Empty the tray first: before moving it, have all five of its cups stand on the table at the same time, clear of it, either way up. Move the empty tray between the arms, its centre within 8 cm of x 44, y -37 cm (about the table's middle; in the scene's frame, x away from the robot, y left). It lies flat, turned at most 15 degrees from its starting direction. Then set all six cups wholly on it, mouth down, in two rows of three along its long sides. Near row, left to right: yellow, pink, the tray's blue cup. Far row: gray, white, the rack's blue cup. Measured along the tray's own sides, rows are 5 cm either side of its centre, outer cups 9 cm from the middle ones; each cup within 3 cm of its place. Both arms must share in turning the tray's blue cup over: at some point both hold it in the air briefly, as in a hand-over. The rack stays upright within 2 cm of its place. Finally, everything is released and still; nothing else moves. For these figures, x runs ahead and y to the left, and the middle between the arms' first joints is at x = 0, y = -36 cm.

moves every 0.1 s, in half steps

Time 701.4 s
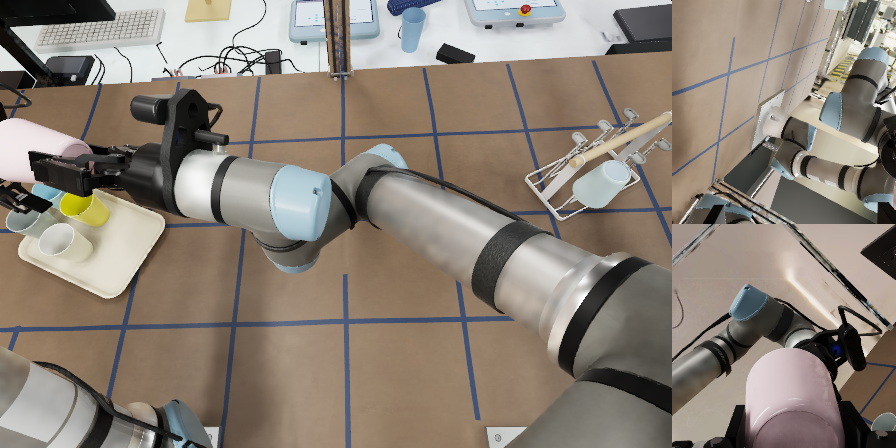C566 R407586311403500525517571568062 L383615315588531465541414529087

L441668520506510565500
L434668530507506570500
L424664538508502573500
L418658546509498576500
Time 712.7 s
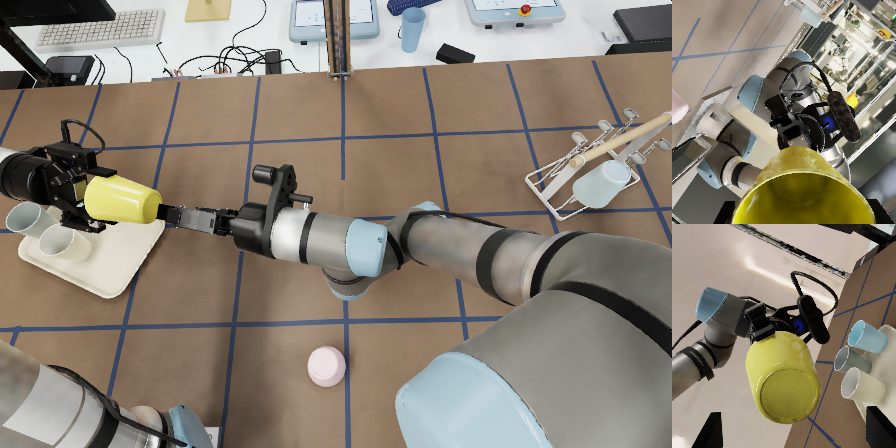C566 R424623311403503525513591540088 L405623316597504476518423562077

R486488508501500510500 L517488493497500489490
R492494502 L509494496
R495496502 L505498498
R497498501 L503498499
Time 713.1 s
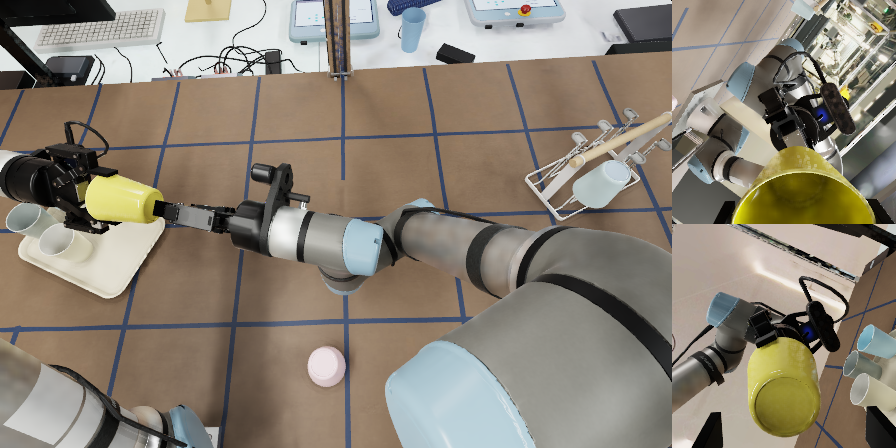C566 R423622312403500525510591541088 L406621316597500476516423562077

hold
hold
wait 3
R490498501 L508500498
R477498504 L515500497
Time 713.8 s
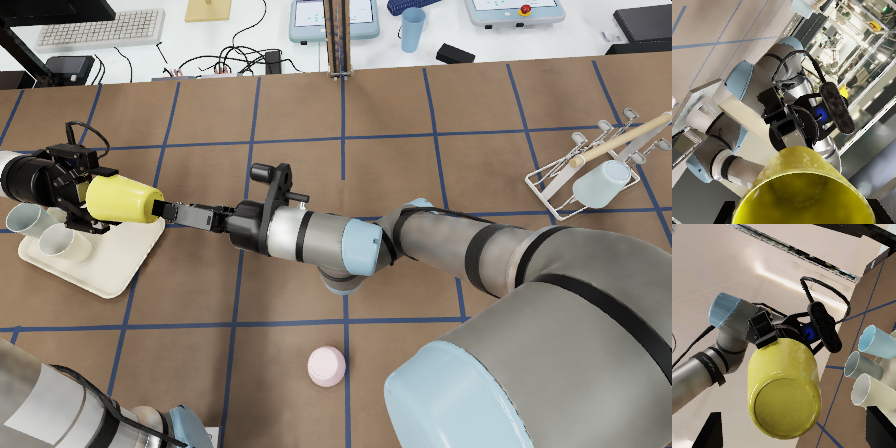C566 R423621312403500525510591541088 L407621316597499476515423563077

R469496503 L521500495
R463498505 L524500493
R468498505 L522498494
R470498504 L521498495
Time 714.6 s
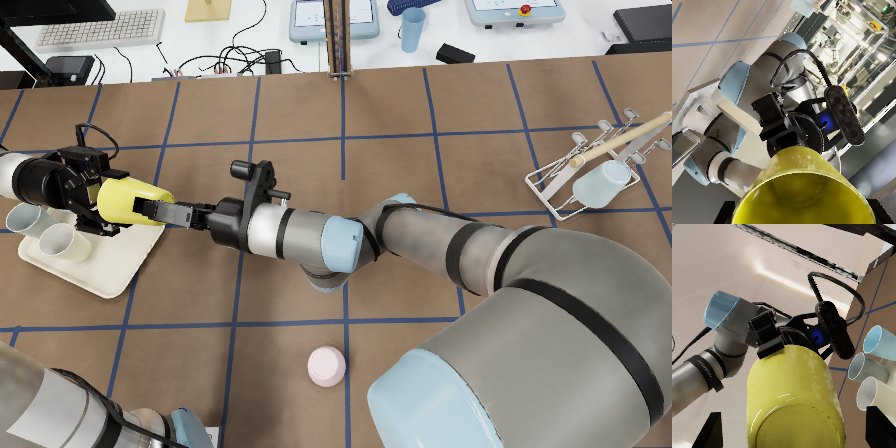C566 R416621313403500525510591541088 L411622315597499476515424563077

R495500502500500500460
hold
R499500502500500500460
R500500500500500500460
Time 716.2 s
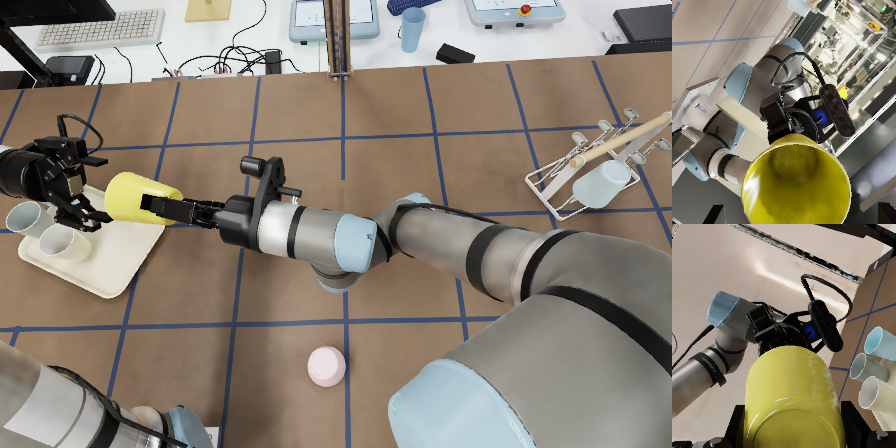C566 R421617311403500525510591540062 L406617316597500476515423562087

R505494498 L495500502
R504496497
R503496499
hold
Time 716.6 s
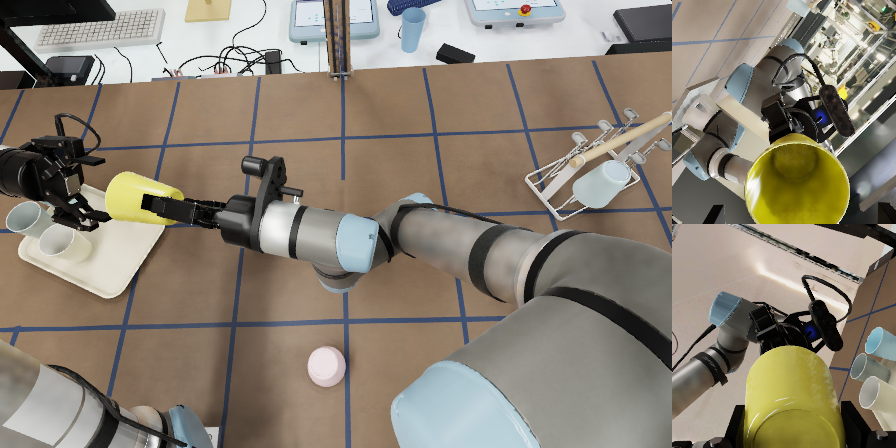C566 R421617311403500525510591541062 L405617316597500476515423562087

hold
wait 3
L501502498
L498510495504502505500
L494522490509504509500
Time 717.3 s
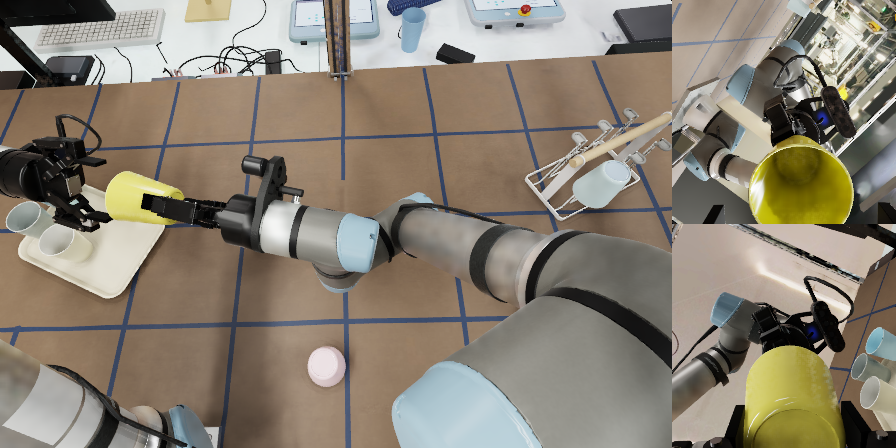C566 R422616311403500525510591541062 L405618316597500476516423562087

L489538483515508515500
L480556478521512520500
L471574473524514527500
L461590472530516532500
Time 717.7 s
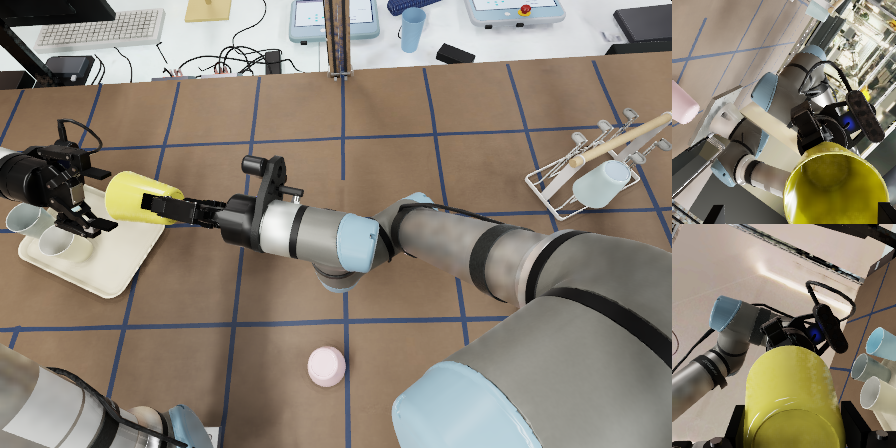C566 R422616311403500525510591541062 L403624314595510472524420555087

L449604472533518539500
L438616475537520545500
L426624480540522552500
L414630487542522557500
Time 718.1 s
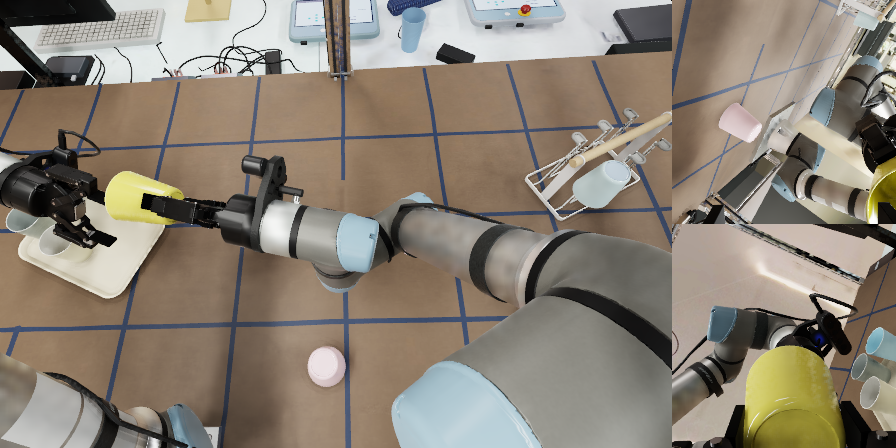C566 R422616311403500525510591541062 L397638311589531467543419540087

L398632494543522562500
L386628504543522567500
L372622512543520571500
L361612520542516573500
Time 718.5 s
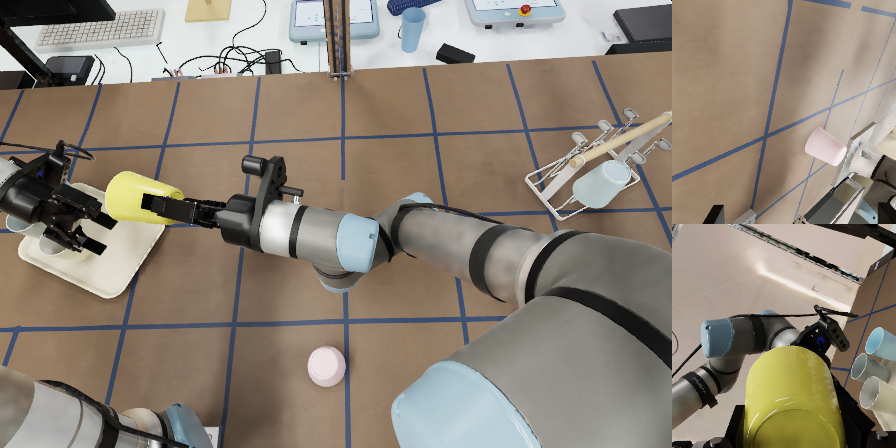C566 R421616311403500525510591541062 L384654310574559468566428521087

L352600529541514575500
L347584535538510576500
L342568539538508576500
L343550542537506575500
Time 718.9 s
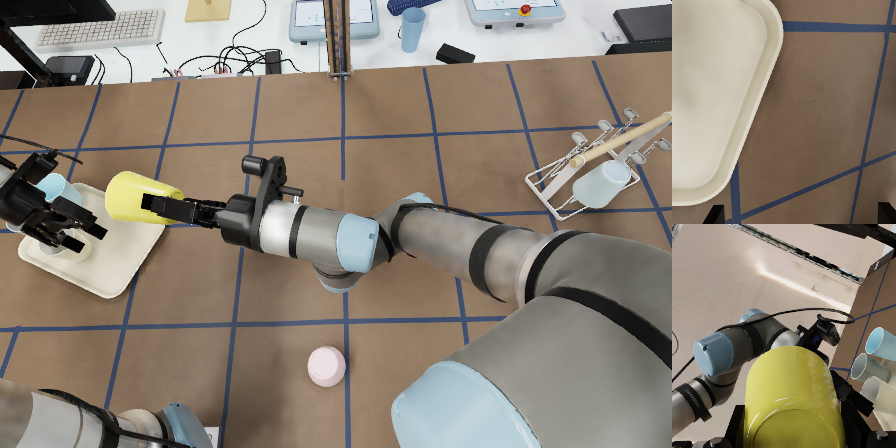C566 R421616311403500525510591541062 L367666314550583476586450507087

L344532543534502571500
L352516542532500567500
L361502538529498564500
L373492533527496558500
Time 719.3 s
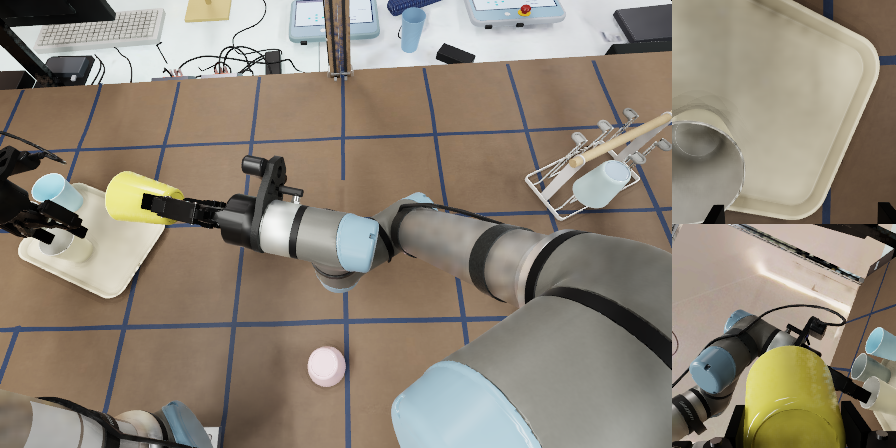C566 R421616311403500525510591541062 L349669319524596488597476501087

L387484527524496552500
L403480522520496543500
L424480518516496534500
L443482512512496525500
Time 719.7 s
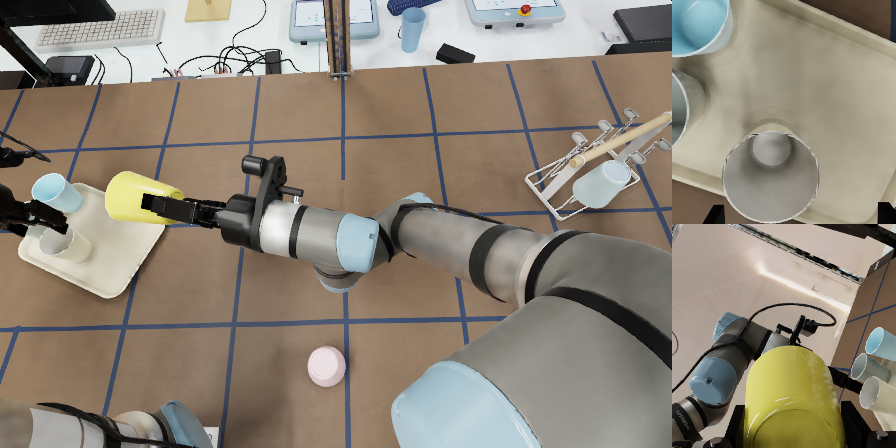C566 R421616311403500525510591541062 L338667322506600497600494501087

L464488508507498515500
L477492504504498509500
L488494500502498505500
L491496500
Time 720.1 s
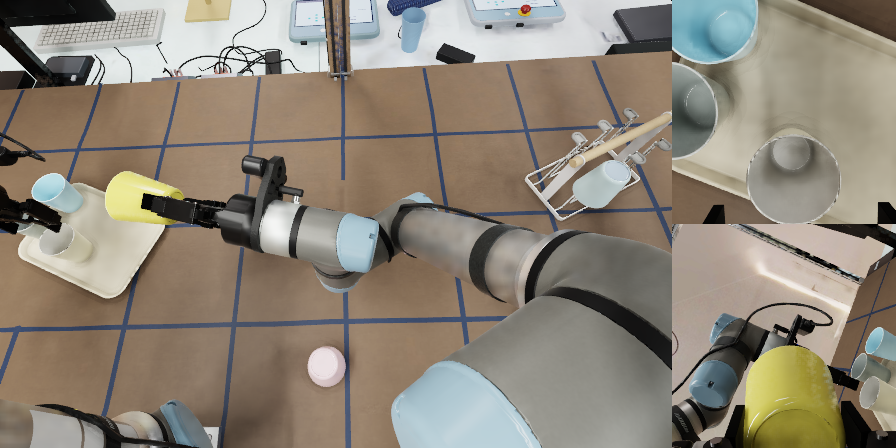C566 R421616311403500525510591541062 L335667323501600500600499501087

L494496499
L496496500
L496496500
L498496499
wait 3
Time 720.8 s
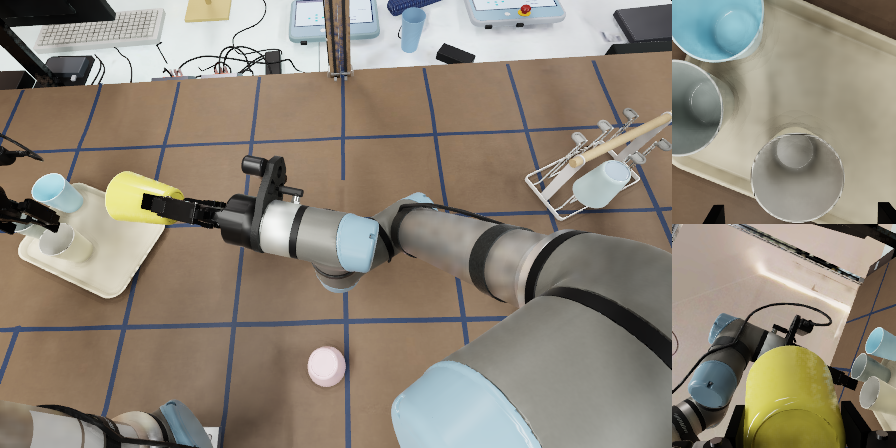C566 R421616311403500525510591541062 L334666323500600500600500502087

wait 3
R498502499
R495504502499500497490
R489510503498502492490
R481520506494504485490
R474528506491506479490
R468538505489508474490
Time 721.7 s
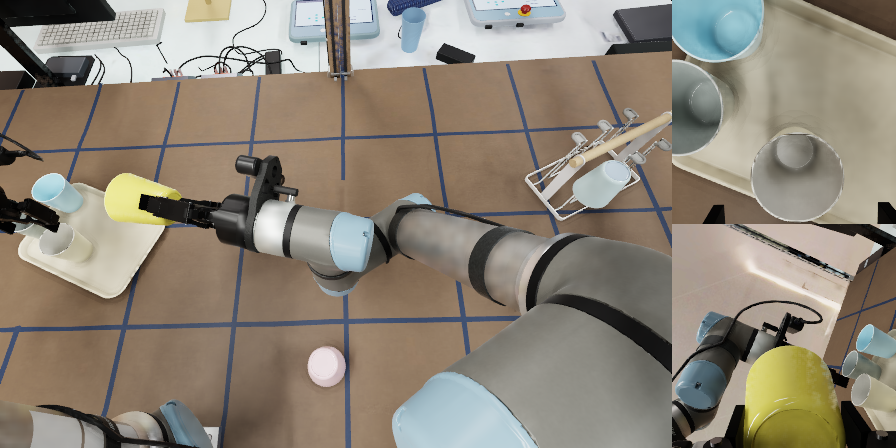C566 R420619312404505526515591538062 L334666323500600500600500502087

R465552501486508467490
R463564496485508460490
R465578485485506453490
R470592476486506447490
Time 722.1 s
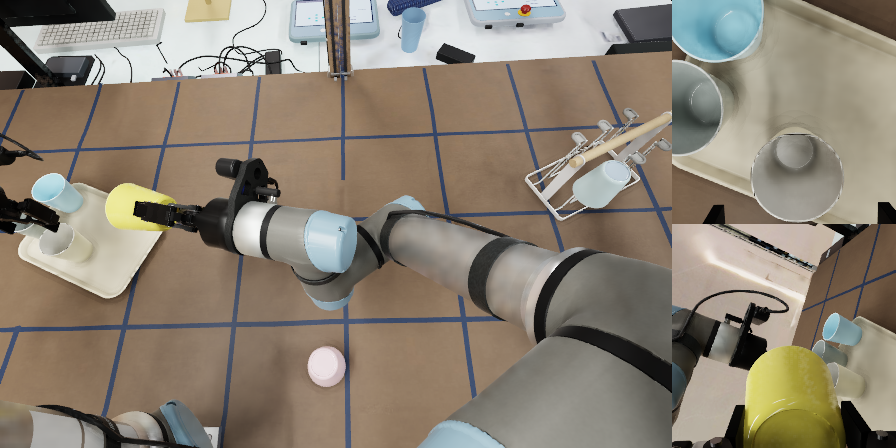C566 R415626312407522528531590532062 L334666323500600500600500502087

R477606462485502439490
R488616448486500433490
R501624432487496427490
R516630417489492424490
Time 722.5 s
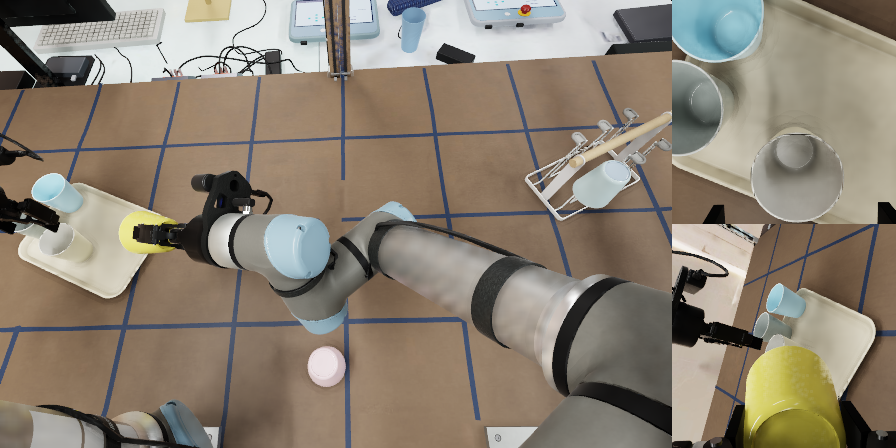C566 R413639306416547527554580527062 L334666323500600500600500502087

R533632402491486420490
R552630389491480417490
R569626378491476416490
R587616370491472416490
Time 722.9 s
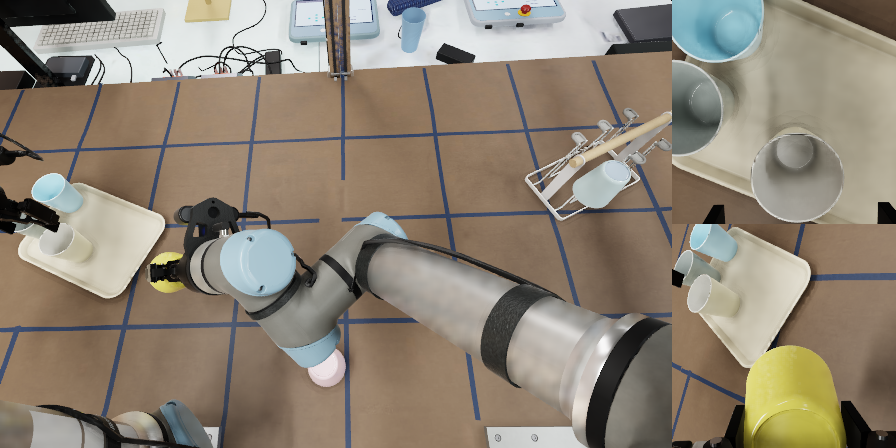C566 R418655294435574519576559528062 L334666323500600500600500502087

R601604366493468417490
R613590364494464419490
R620576368492462423490
R626562373492462427490
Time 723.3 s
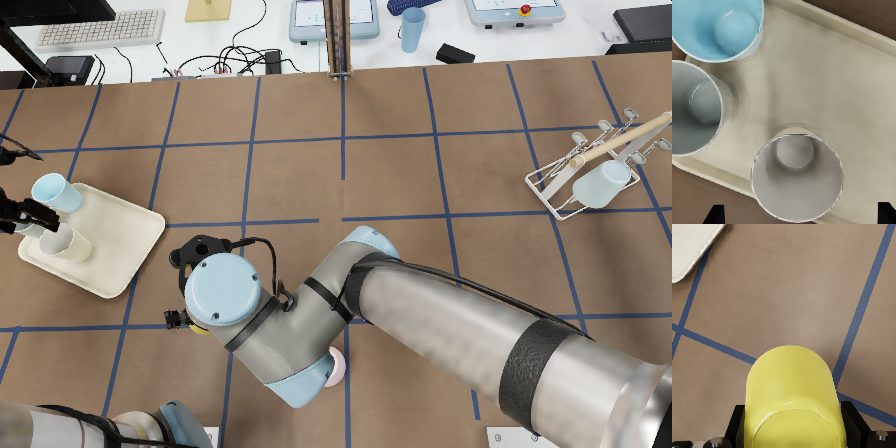C566 R430667278462592509587532539062 L334666323500600500600500502087

R626548382494462433490
R622536394492464439490
R610524407493466446490
R597514423494470456490
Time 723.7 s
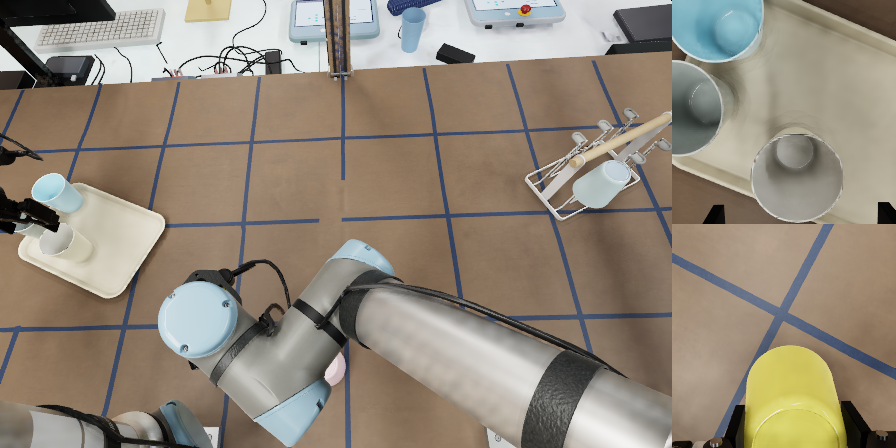C566 R445672265486599503585510551062 L334666323500600500600500502087

R579508438494476465490
R558504456496482475490
R538502473498488483490
R522500485499494490490
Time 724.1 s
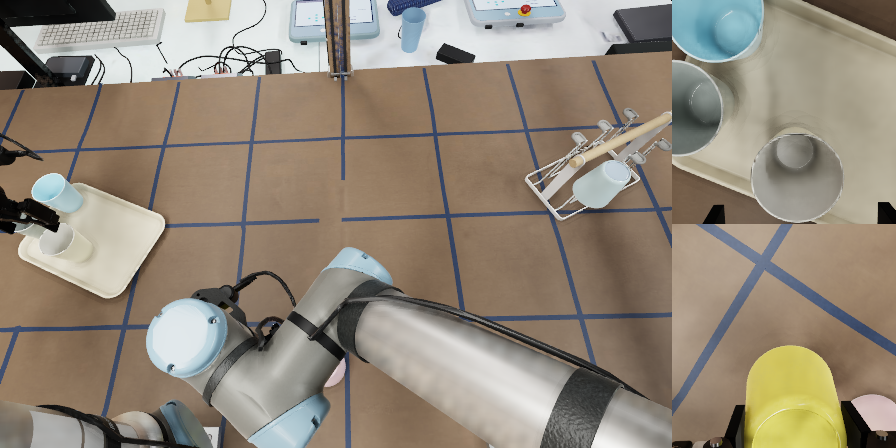C566 R452673259498600500582501558062 L334666323500600500600500502087

R512500491500496496490
R506500497
R504500497
hold
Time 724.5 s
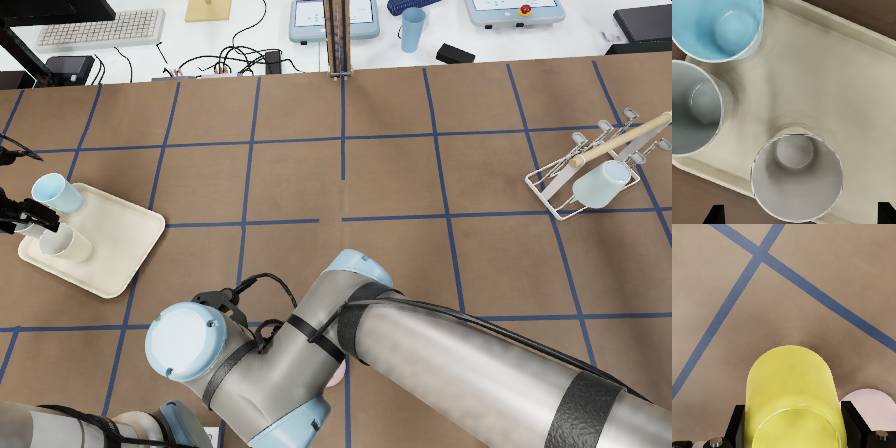C566 R453673258500600500581500559062 L334666323500600500600500502087

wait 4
R499506502 L500512500
R499514502 L500522500
R499520502 L499534502
R499528502 L501540503
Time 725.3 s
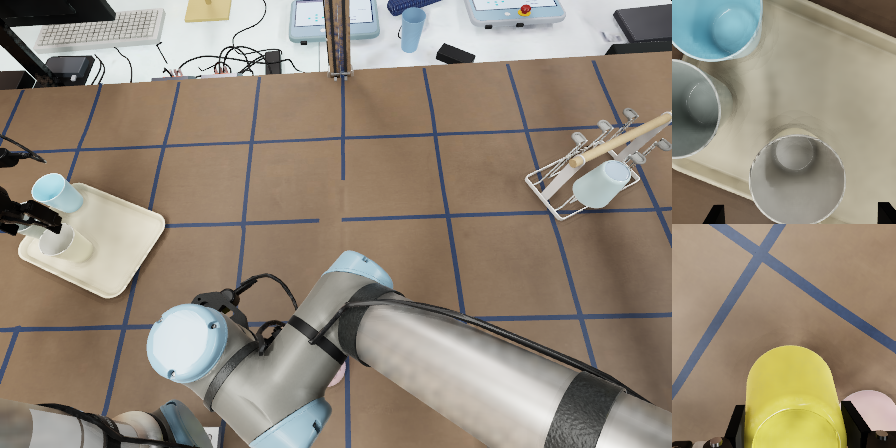C566 R453674258499600500581500559062 L334668323500600500600500502087

R499532502 L501544503
R499532502 L502544501
R499534502 L502546501
R500534500 L502546501
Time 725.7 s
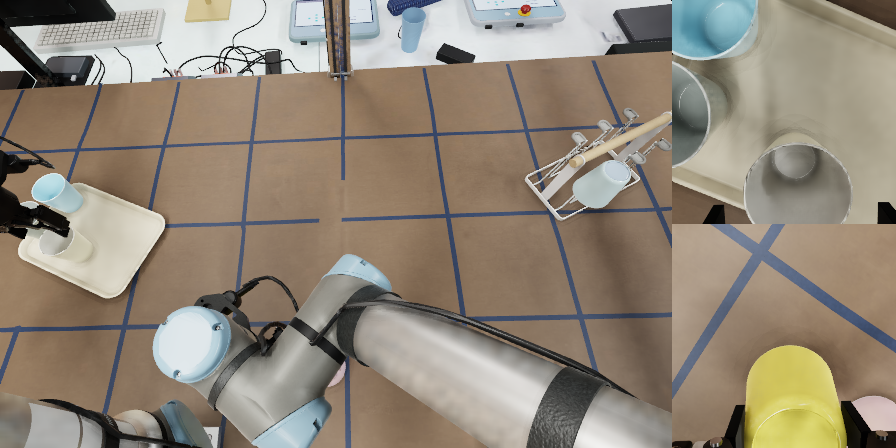C566 R453678258499600500581500559062 L334674323500600500600500502087

R500534500 L502544501
R500534500 L502540501
R502532501 L500538500
R502530501 L500536500
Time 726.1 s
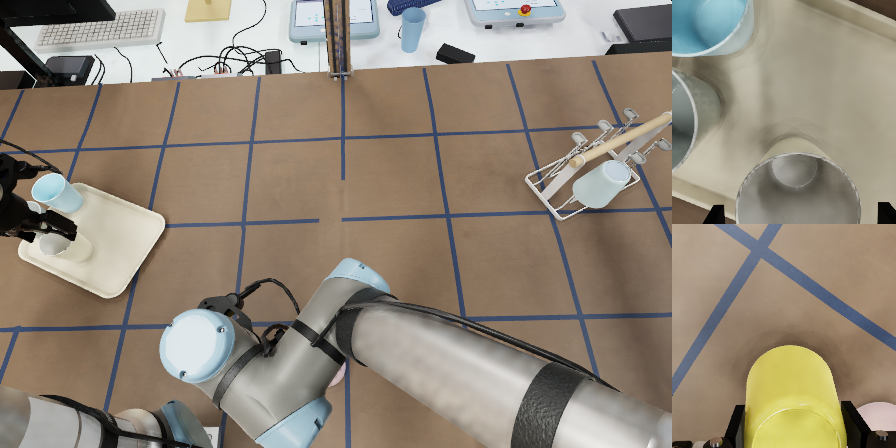C566 R453681258499600500581500559062 L334679323500600500600500502087

R502524501 L500534500
R502520501 L500534500
R500518500 L500530500
R500516500 L500528500
